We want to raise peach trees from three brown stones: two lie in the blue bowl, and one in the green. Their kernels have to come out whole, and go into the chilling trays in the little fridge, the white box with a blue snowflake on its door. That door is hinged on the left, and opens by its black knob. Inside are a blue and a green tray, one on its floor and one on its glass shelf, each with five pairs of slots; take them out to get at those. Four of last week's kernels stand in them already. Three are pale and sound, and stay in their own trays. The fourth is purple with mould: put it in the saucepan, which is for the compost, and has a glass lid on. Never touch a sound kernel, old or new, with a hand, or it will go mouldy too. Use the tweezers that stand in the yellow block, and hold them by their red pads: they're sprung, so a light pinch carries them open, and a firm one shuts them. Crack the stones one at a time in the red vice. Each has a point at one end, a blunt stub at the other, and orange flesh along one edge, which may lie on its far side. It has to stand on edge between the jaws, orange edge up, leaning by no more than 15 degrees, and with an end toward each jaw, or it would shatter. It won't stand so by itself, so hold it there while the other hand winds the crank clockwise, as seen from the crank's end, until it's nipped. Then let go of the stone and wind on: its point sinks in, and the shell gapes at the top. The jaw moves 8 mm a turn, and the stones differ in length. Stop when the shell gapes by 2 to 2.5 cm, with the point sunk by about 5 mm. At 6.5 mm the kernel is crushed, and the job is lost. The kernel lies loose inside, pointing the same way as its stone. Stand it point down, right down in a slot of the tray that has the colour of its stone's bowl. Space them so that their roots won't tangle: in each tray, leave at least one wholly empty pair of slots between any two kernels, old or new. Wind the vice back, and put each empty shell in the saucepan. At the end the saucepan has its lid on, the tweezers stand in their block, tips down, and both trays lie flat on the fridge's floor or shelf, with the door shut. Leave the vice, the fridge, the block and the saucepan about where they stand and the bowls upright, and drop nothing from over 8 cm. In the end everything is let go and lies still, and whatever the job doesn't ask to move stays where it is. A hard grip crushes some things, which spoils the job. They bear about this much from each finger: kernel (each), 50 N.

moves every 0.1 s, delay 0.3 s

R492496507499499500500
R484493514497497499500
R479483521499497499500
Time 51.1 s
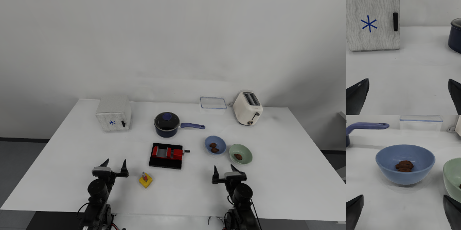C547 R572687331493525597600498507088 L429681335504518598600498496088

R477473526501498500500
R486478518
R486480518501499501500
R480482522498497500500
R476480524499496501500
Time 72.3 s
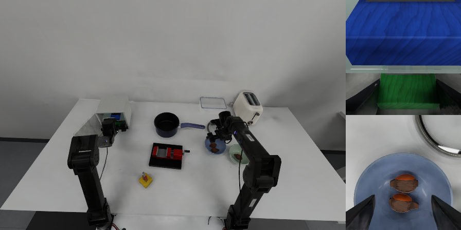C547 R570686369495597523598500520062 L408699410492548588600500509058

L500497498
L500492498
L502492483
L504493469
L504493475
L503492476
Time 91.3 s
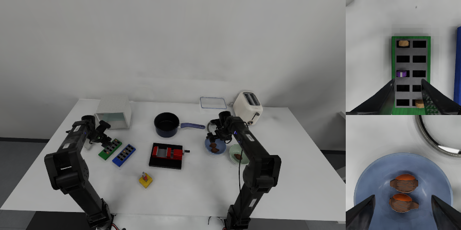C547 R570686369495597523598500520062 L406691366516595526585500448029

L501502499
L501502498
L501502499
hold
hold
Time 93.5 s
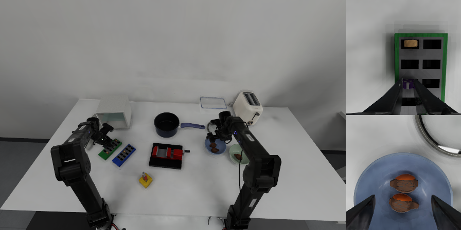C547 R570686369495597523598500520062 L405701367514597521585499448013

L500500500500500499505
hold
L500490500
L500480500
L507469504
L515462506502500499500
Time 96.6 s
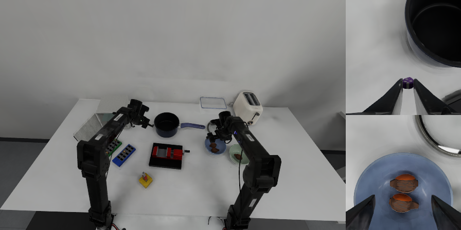C547 R570686369495597523598500520062 L465677394527584546587499451013

L525496520506497498500
L530497521506497498500
L524497515505498498500
L517497514504497499500
L515497515504497499500
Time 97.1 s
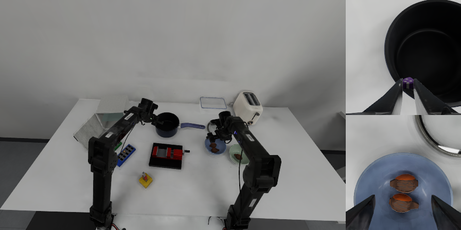C547 R570686369495597523598500520062 L480676401530580551587499451013

L514498513504497499500
L514498510504498499500
L511497510504498499500
L508497510503497500500
L506498509503497500500
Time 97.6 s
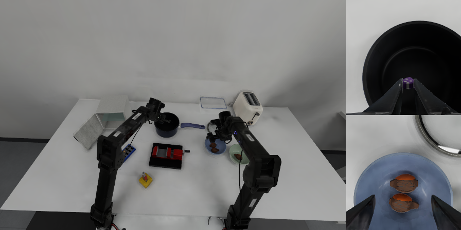C547 R570686369495597523598500520062 L488676404531578555588498452013

L506499507502498500500
L506499507
L506499507502498500500
L504499505
L501499504
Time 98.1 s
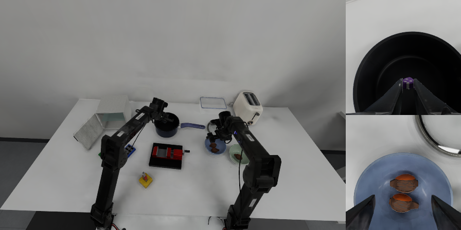C547 R570686369495597523598500520062 L492676407531576557588499453013

L499499504
L498500504
L498500504
L499500503
hold
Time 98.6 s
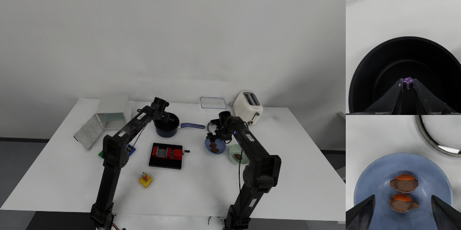C547 R570686369495597523598500520062 L493675407531576557589499453013

hold
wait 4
R500510502
R501520503
R501527503
R501528503
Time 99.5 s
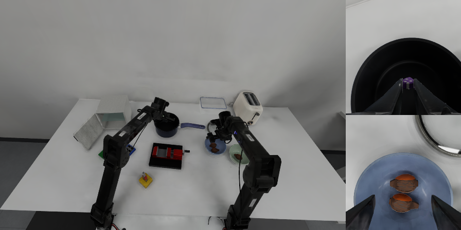C547 R570687369495597523598500520062 L493675408530576558589499455013

R500525504
R500521504
R500515503 L502514503497500501500
R500512502 L504529507494500503500
R501508502 L502531504493500503500
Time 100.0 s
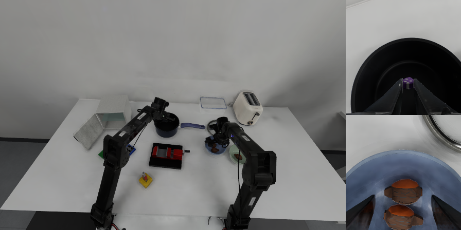C547 R570700369495597523598500520062 L493675408530576558589499455013

R501504502 L501533502492500504500
L503531506493500504500
L502526504494500503500
L499526498495500502500
L500520499
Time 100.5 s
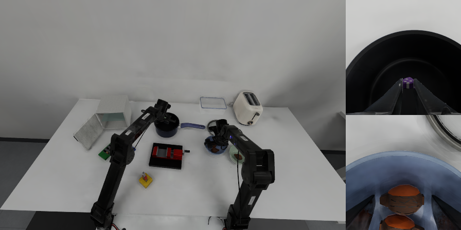C547 R570703370495597523598500520062 L495688413527581553589500455013

R500501500500500500478 L500513500
R500500500500500500478 L500504500
R500500500500500500488
R500500500500500500493
R500500500500500500494
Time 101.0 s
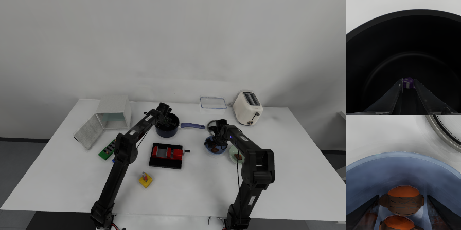C547 R571703370495597523598500520046 L495696412525583549589500455013

R500500500500500500494
R500500500500500500504 L500500499499500500516
L500500499499500500516
L500500499499500501510
L500502499
L500502500
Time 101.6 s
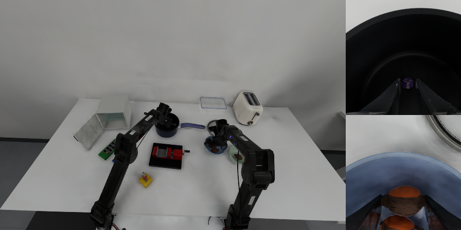C547 R571703370495597523598500520046 L495696412525583549589500455027

L500503499
hold
R500485500
R500470500
R500470500
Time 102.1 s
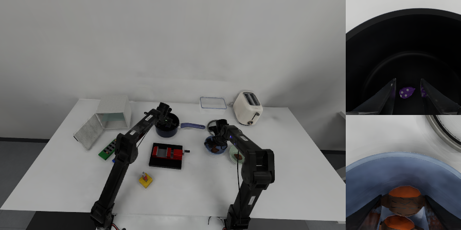C547 R571703370495597523598500520046 L495697412525584548589500455028

R496468497500499501500 L498482497504500498500
R493466495500497502500 L496464493507500497500
R485468494502492504500 L497450495510500495500
R480476493504487506500 L498450496511500495500
R482485494503488506500 L498467496507501497500
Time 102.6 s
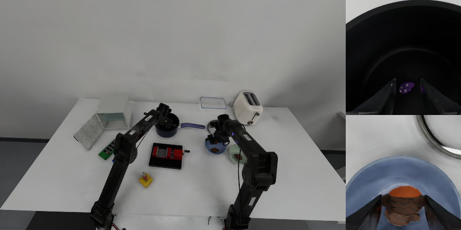C547 R570690370494597524598501521046 L493693410525583549589500455028

R479485493504486507500 L499479496504501498516
R474483492505483508500 L499484495503501498516
R471483492505482509500 L499485483502507498509
R473487492505483508500 L499483471502513497500
R478490493504486507500 L501483471502514497500
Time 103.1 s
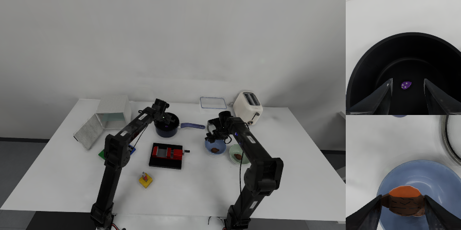C547 R561682368479594527591509541046 L492679407529577557589500455043

R477490493504487507500 L501483471502514497500
R475491493505486507500 L499486468501515498500
R476492494505487507500 L500487470501514498500
R476492494505487507500 L500486469502514497500
R474492493505486508500 L499486465501515497500
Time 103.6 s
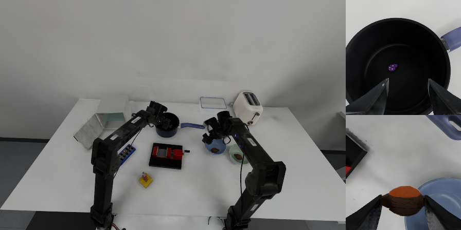C547 R550678365462589525578516561046 L492673392542576550578498438044

R476492493505487507500 L500485470501514497500
R476493494505487507500 L500486469501514497500
R474493493506486508500 L499488464500516498500
R476493493505486508500 L499488466500514498500
R476492493505486508500 L499487466500515498500
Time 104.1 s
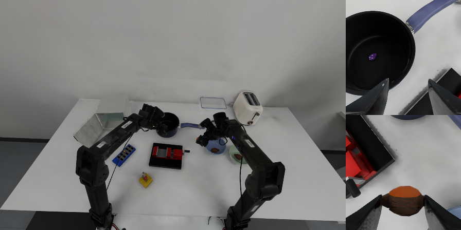C547 R540676363449583522563518576046 L491668378554574540564496423044

R474492493505486508500 L498488463500516498500
R475493493504487507500 L498488465500514497500
R475494493504487507500 L499487465500514497500
R474493493505486508500 L499487463500515497500
R476492493505486508500 L499488465500515498500
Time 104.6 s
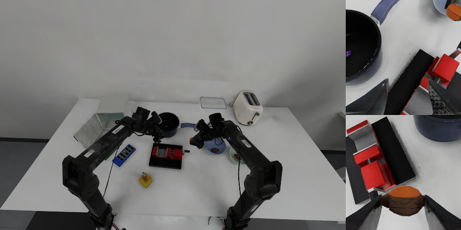C547 R529675360436576515543519588046 L489663362563573527545494411044

R473492492505485509500 L500492479516526503500
R469491491506482510500 L500496490532538508500
R465491490506480511500 L500497495541545510500
R465490488506480511500 L501497496544548511500
R468491488506482510500 L501497496541545510500
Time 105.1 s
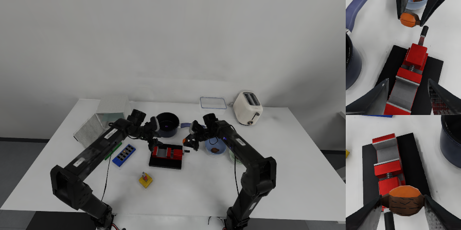C547 R517673357426567505521516596046 L488660351567572517512512401044

R473492489505484509500 L501497496536539508500
R478493491503487508500 L500497496529532506500
R487495493501492505500 L501496497518520503500
R489495494501493504500 L501496497514516502500
R489494494501493504500 L501496497513515502500
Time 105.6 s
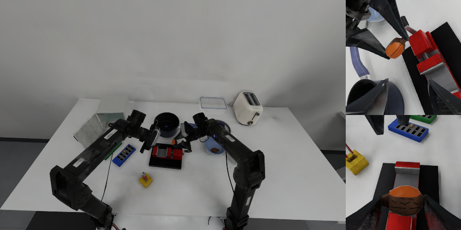C547 R503671353418557489492508599046 L488661351567572517451560437044

R488495493501493505500 L501496497513515502500
R490496494500494504500 L501496496512513501500
R491496495500495504500 L501496496511512501500
R491495495500495504500 L501496497510512501500
R490495494500494504500 L501497497510512501500
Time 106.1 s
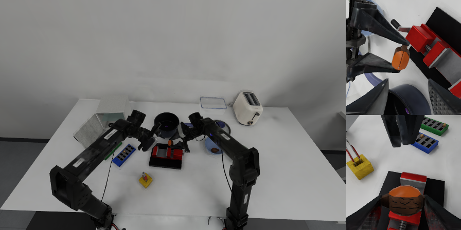C547 R499670352417554484483504598046 L488660351567572517436568464044

R492496495500495503500 L501497497507510501500
R496497495500497502500 L501497497504506500500
R498496496 L500497496
R498496497 L500497496
R498496497 L500497496
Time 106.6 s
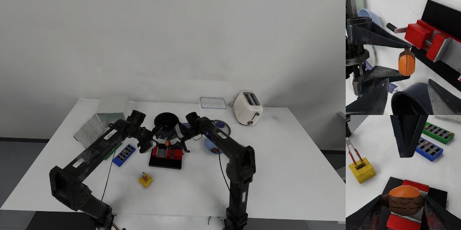C547 R496670351417552480477502597046 L489660351567572517430570484044

R499496497 L500497496
R499497497 L500497496
R499498498 L500498497
R500498499 L500499498
hold
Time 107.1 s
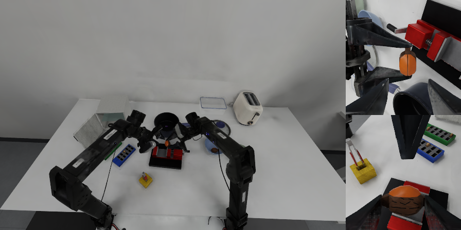C547 R496670351416551479476502597046 L489660351568571517430570484044

hold
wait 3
L507508501499500501500
L513514503
L514516504499499502500
L511514506
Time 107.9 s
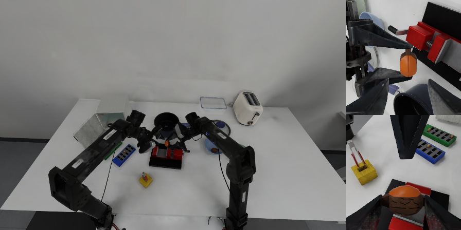C547 R496669351416550478476502597046 L489660350568571516431570484044

L509511506500499502500
L508511505
L507509504
L506506504500499501500
L505507504
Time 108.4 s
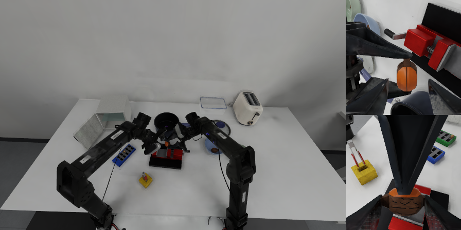C547 R496669351416550479476502597046 L494666351567573514429568483044

L505507504
L506506504
L504506503
L502504503
L501503503
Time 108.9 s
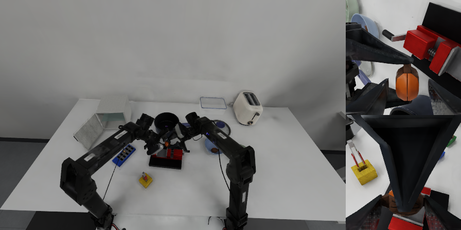C547 R496669351416550479476502597046 L497668352567573514429568483044

L501502503
L501502502
L500502502500499501471
L500501502500499501471
L500501501500499501484
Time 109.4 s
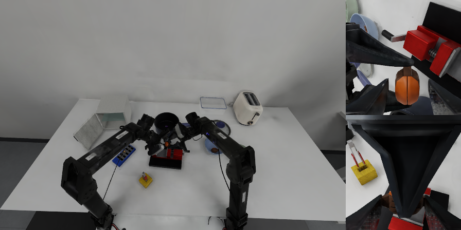C547 R496669351416550479476502597046 L497669352566573514429568483044

L499501501500499501492
L499501501500499501492
L499501501500499501492
hold
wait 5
R499500500499500500517
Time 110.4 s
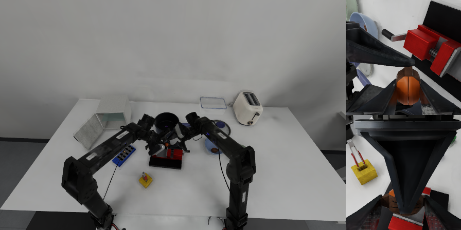C547 R496669351416550479476502597046 L498669352566573515429568482024

R499500500499500500517
R500501500500500500511 L501499499
R500503500 L503497498500502498490
R500503500 L503497498500502498490
L502497498
L501498499
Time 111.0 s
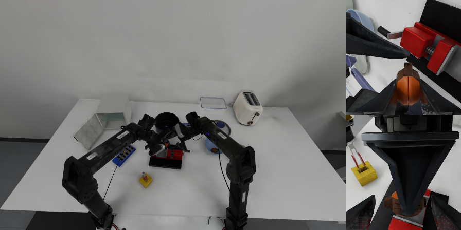C547 R496669351416550478476502597062 L497670353564575516428566481024

hold
hold
R513493504
R525486507
R535489506500503498478
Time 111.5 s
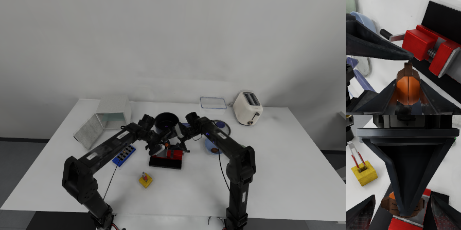C547 R496669351416550478476502597062 L498670352566574514428567482024

R536497501499505496478
R535506495500508493488 L499502500497494502490
R535513494501510491500 L497505500494488505490
R524512497501508493500 L496506501495488506490
R524512498501509493500 L495506501494487506490
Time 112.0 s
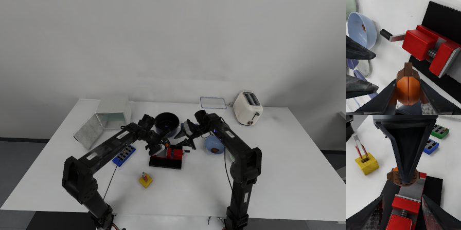C547 R510667352418554484483504599041 L497670352565574515428567480024

R529515496501511491500 L494507502493485507490
R525511498502509493500 L495506501494487506490
R525511499502509493500 L495509501493487506490
R527513497501510492500 L495509501492486507490
R525511498501509493500 L495508501493487506490
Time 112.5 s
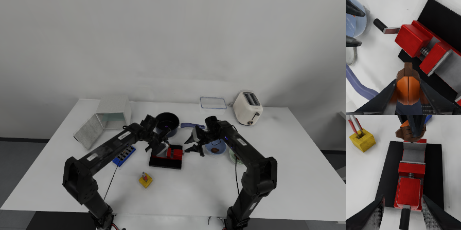C547 R523673349424565497499504600041 L496672352555581520429558461024

R512505500501505496500 L494508500493485507490
R504501501 L494509501492483508490
L493511501490481509490
L492512500490480509490
L492511500490480509490
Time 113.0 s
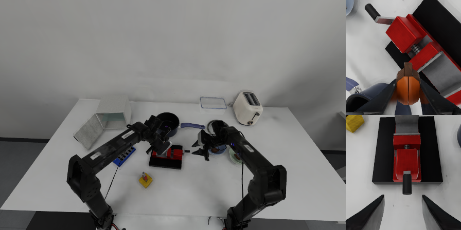C547 R531678348430571504509503600041 L494674352543588521434546441024

L493510500490480509490
L492511499490480509490
L492511498490480510490
L492511499490481510490
L492511499490481509490
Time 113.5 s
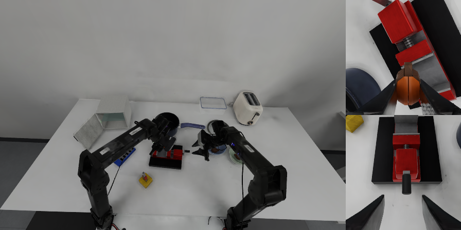C547 R531678348430571505509502600041 L492678353525595517450528418024

L491510498490481509490
L492509498491482509490
L494507498494487507490
L494508498494487507490
L494508499492485508490
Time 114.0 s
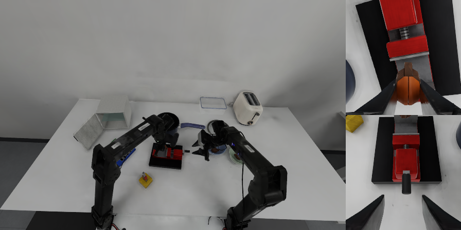C547 R531677348430571505509502600041 L490682353509599507474510404024

L494508498493489507490
L494505497496494505490
L496502499499498503490
L497502501
L497503500
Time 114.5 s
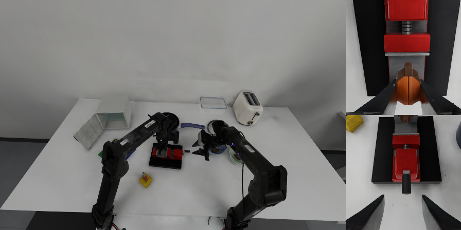C547 R531677348430571505509502600041 L489684352501600499490499400024

L498503500
L498502500
L499501500
hold
hold
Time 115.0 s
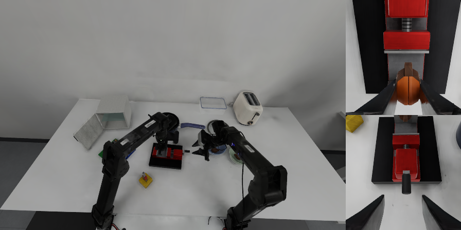C547 R531677348430571505509502600041 L488685353500600499491499400024

hold
R493507503
R485514507500501500500
R483517506
R485515504
R489511503
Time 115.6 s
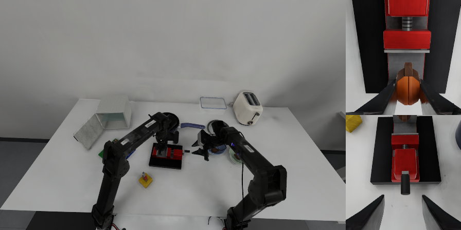C547 R529680349430571506510502599041 L488685353499600499491499400024

R490509502
R494506501
R497503501
R499502501 L499508501
R499502500 L498515501
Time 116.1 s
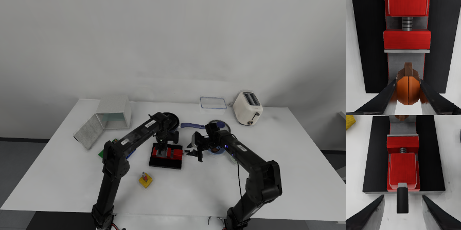C547 R524684349430571506510502599041 L488685353499600499491499400024

L499516501501501499490
L500510503
R499501500500500500467 L501506503
R499501500500500500467 L501506502
R499500500500500500481 L501506501
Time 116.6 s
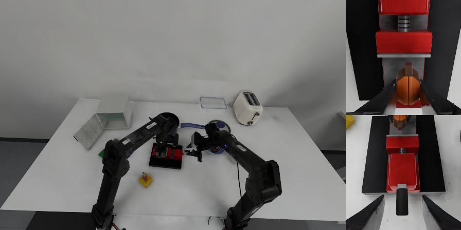C547 R524685350430571506510502599041 L487690352499600498490498400024

R500500500500500500495 L501505501
R500500500500500500495 L500505501
R499500500500500500495 L500506501
L500503501
hold
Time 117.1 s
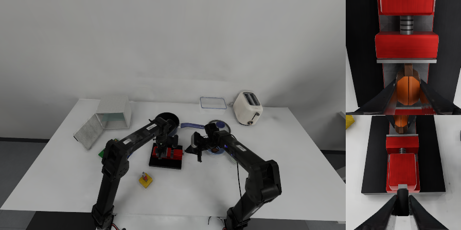C547 R524685350430571506510502599013 L487694352499600499490499400024

hold
hold
hold
hold
hold
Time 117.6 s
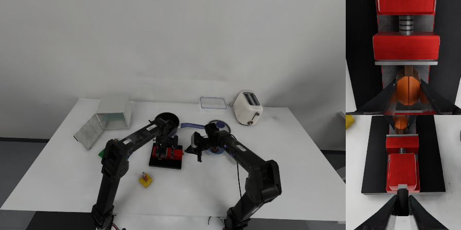C547 R524685350430571506510502599013 L487694352499600499490499400024

hold
hold
R501501505
R501501509
R501505515
R501509517
